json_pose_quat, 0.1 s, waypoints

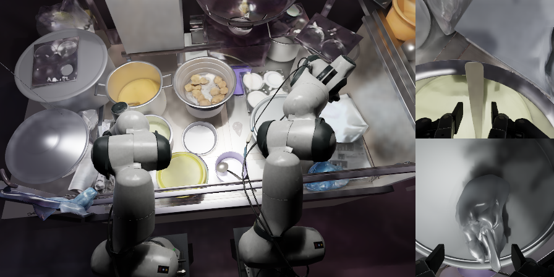R 562 -495 282, -19 33 -93, -86 -51 0, 89. L 576 349 120, -6 7 -100, 78 62 0, 42. Camera 45 -11 1347, 39 -3 -92, -10 -100 -1
{"right": {"position": [0.562, -0.495, 0.282], "rotation": [0.096, -0.852, 0.487, 0.167], "gripper": 0.089}, "left": {"position": [0.576, 0.349, 0.120], "rotation": [0.041, -0.433, -0.900, -0.021], "gripper": 0.042}}

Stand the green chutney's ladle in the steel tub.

{"right": {"rotation": [0.096, -0.851, 0.487, 0.168]}, "left": {"position": [0.577, 0.349, 0.120], "rotation": [0.038, -0.433, -0.900, -0.020]}}
